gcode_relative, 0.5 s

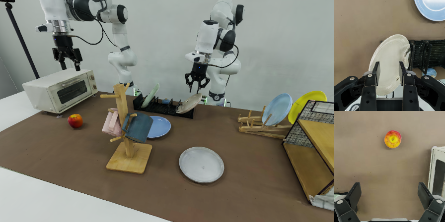R 567 -356 308, 6 2 -100, -6 -100 -3, 88. L 361 247 181, 1 -13 -99, -2 -99 13, 36. Camera 1190 318 529, -83 -23 -51, -27 96 0

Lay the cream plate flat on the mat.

T2 G91 G1 X-29.0 Y13.8 Z2.8 A5.1 B-0.1 C-0.2 S35.4
